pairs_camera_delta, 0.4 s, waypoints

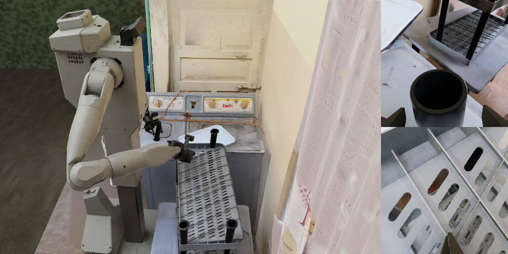R -5 161 1846, 36 28 89, 86 27 -43, 0. L -223 37 2403, 56 69 -46, -76 20 -62, 64. Camera 1704, 0 -83 -56

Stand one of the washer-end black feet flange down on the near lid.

R: position x=+3 y=-6 z=-1 rotation rx=-0.4 ry=-0.4 rz=+1.0 | L: position x=+12 y=-67 z=-39 rotation rx=+14.6 ry=-1.2 rz=+7.6 grip=+1
